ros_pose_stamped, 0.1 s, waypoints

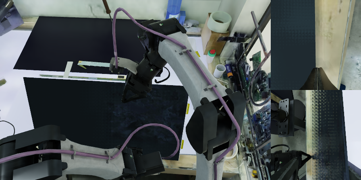R 273 40 241, -30 55 -78, 93 0 -36, 50. L 141 11 13, 45 -2 -90, -90 0 -45, 0. Camera -79 -16 804, 55 4 -84, 8 -100 0
right_pose: {position: {x: 0.2732, y: 0.0403, z: 0.2409}, orientation: {x: -0.703, y: -0.628, z: -0.075, w: 0.325}}
right_gripper: {position: 0.0500}
left_pose: {position: {x: 0.1411, y: 0.0115, z: 0.0131}, orientation: {x: -0.687, y: 0.690, z: -0.167, w: 0.156}}
left_gripper: {position: 0.0000}

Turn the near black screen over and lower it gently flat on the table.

right_pose: {position: {x: 0.2702, y: 0.0428, z: 0.2492}, orientation: {x: -0.700, y: -0.625, z: -0.079, w: 0.337}}
right_gripper: {position: 0.0498}
left_pose: {position: {x: 0.1370, y: 0.0167, z: 0.0074}, orientation: {x: -0.692, y: 0.689, z: -0.153, w: 0.150}}
